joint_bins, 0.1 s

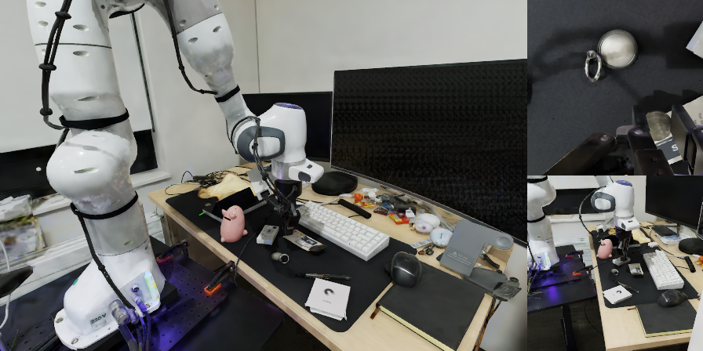R joints -39 1 7 -155 7 157 2, 350 -210 79, 4 5 -100, 66 75 7, 23. Camera -214 -557 488, 75 56 -35, 59 -81 -4

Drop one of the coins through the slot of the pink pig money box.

125 109 146 123 144 116 117 39
